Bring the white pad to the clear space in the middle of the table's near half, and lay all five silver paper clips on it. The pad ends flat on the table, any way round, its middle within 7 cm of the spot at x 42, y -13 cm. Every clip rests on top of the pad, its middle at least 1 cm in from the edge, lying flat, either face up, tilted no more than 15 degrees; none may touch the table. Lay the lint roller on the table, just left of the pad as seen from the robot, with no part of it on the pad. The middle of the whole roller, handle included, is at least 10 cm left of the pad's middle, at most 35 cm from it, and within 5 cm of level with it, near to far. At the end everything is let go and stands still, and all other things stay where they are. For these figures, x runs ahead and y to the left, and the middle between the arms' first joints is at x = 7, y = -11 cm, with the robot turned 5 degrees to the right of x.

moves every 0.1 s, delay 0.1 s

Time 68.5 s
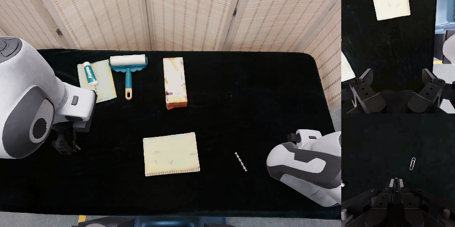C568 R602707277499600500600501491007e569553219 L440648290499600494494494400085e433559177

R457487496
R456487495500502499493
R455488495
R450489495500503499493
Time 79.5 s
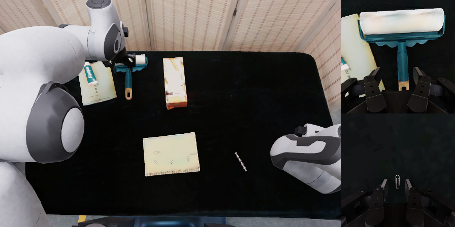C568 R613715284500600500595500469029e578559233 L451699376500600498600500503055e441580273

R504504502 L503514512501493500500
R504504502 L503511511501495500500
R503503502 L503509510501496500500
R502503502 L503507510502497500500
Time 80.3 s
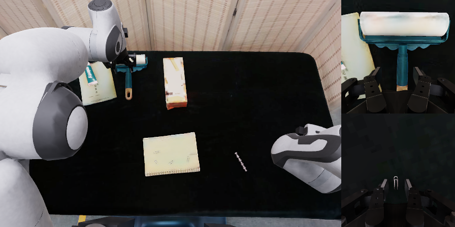C568 R614716284500600500596500470030e579559234 L451701377500600499600500508055e442581274

L502506507
L502506507
L502506507
L502506507
L502506507
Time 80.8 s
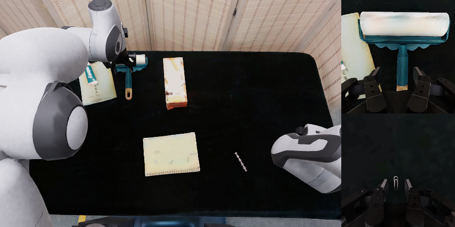C568 R614716284500600500596500470030e579559234 L451701378500600499600500508055e442581275

L502506507
L502505506
L501503505
L500501503
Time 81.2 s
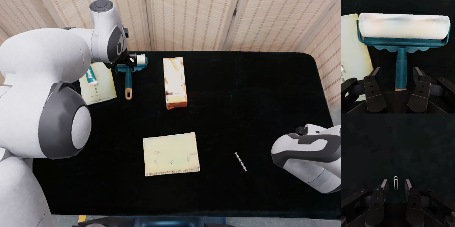C568 R614716284500600500596500470030e579559234 L452703379500600500600500510055e443582275

L499500502
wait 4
L502508501
L504516500500501500500
L506526499500502500500
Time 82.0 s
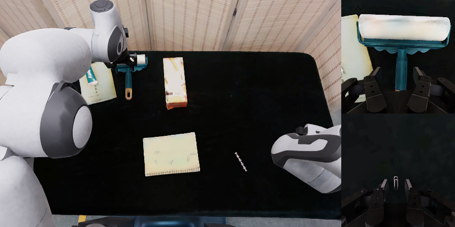C568 R614716284500600500596500470030e579559234 L452704379500600500600500510055e443583276

L507532499499503500500
L506529499499503500500
L504523500500503500500
R500501501500501500470 L502513502500503500460
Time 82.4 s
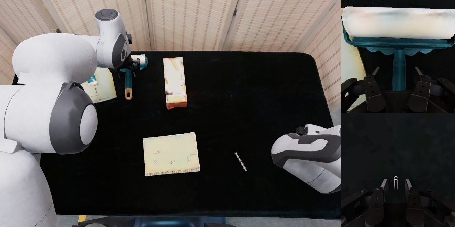C568 R614716284500600500596500470030e579559234 L454713378500600499600500509055e444587278

R500501501500501500470 L501504502500503500460
R501501501500501500471 L500499502500503500460
R502501498500502500486 L500497501500503500460
R500501497499501500493 L500498500500503500476
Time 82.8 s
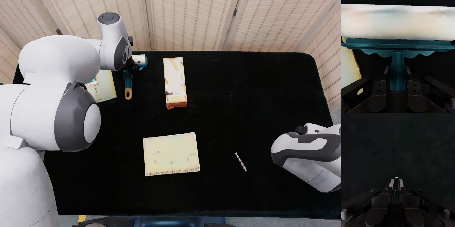C568 R614716285500600501595500470007e579559234 L454714379500600500600500509024e444588280

R499501497499501500493 L500498500500503500476
R499501496499501500493 L500498500500503500476
R499501496 L500498500
R499501496 L500498500
R499501496 L500498500
R499501496 L500498500
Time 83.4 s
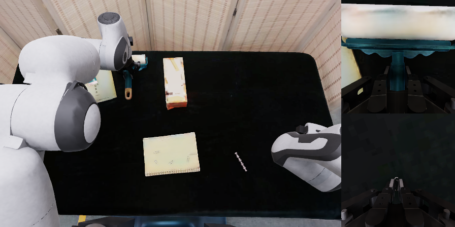C568 R614716285500600501595500470007e579559234 L454714379500600500600500507024e444588279

R490488498 L500485496
R482475499 L499472493
R468470500 L498463481
R456465502 L497457468
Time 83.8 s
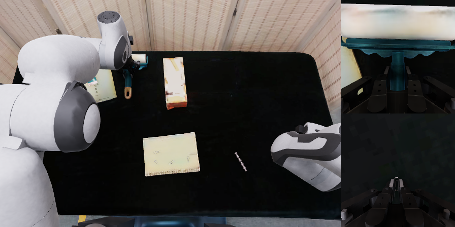C568 R612715286499600500595501469007e577558233 L454711380500600501600500506024e444586278

R449463501 L495456454
R458468496 L495466455
R457473494 L494473448
R457476492 L494479444
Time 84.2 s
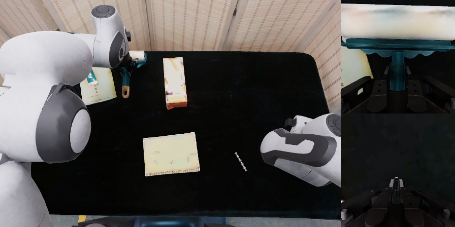C568 R600709289499600500595501469007e571555228 L454702373500600501600500506024e443578271

R452478493 L493482439
R461481493 L494486449
R459482494 L494487448
R458483494 L493488446
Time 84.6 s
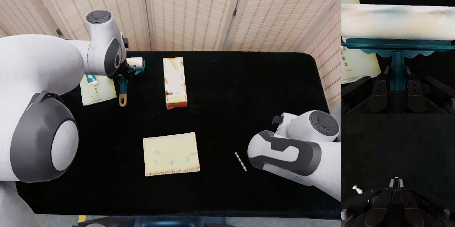C568 R588706290498600500595501469007e567554224 L453699362500600499600500506024e442571264

R452483494 L493489441
R462484493 L494490450
R460485493 L493491448
R459486493 L493492446
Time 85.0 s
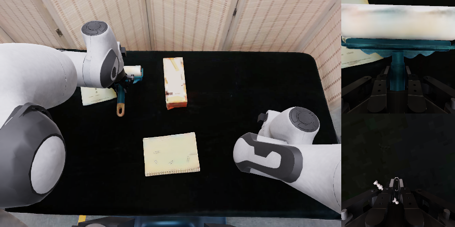C568 R576705292499600500595501470007e564553223 L452698350500600499600500506024e441565257

R454487494 L492493441
R463487493 L493494450
R462488493 L493494449
R462488493 L494495447
